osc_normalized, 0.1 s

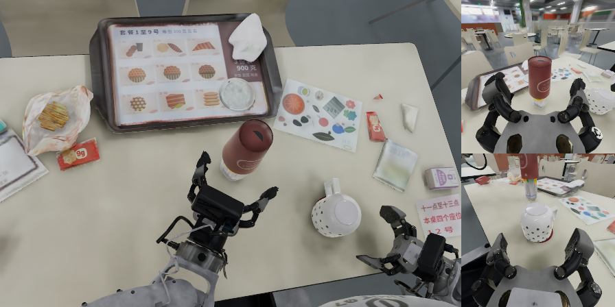R 222 -244 72, 64 76 -12, 77 -64 0, 120. L 337 52 210, 86 -50 6, -50 -87 1, 120. Camera 181 200 838, 27 -20 -94, -10 -98 18

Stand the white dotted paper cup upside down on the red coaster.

[-0.005, 0.010, 0.023, 0.002, 0.001, 0.010, -1.00, 0.000, 0.000, 0.000, 0.000, 0.000, 0.000, -1.00]
